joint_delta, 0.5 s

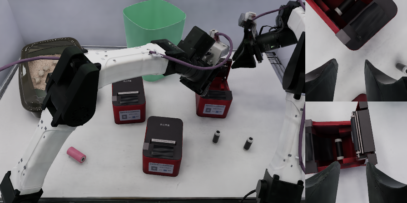R joints -14 128 121 -80 -58 -91, 459 -296 176, 25 81 -54, 97 -25 7, 38. L joints -55 129 116 -30 -5 -4, 356 -168 143, 49 -54 -69, -75 -67 -1, 35. Camera -243 3 699, 69 -2 -72, -1 -100 2

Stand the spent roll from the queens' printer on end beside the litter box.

R565512569427653527499 L521384376517520516504
